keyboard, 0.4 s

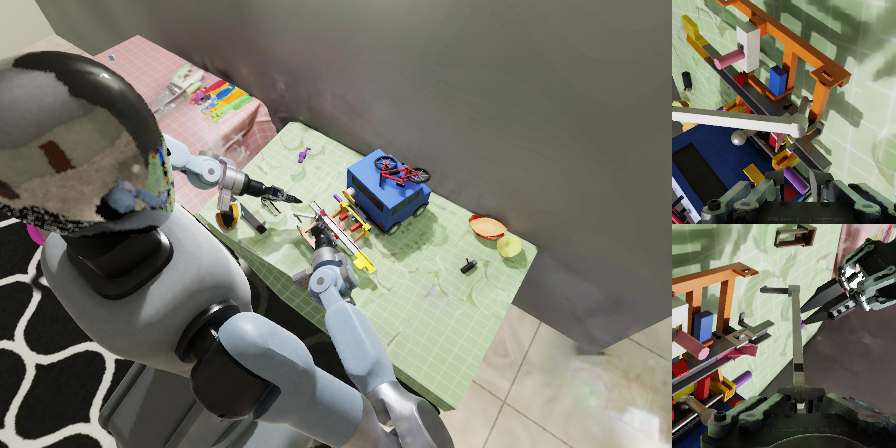R -42 944 635, -10 39 91, -51 -81 29, 8. L -117 1006 737, 85 53 5, -48 74 47, 21. Camera 1122, 0 84 55, 100 0 0

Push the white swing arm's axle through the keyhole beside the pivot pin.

R> a10 r5 w4 i7 q9 l11 x8 L> x1
